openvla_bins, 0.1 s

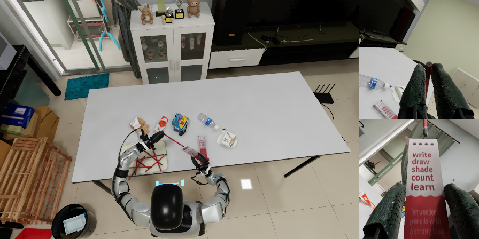R 93 212 1100, -58 -81 -10, 72 -46 -52, 42. L -90 72 961, 82 -55 12, 38 39 -84, 6. Camera 1185, 0 -54 -84

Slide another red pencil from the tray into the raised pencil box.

128 128 128 128 128 128 0 130 129 129 129 129 128 0
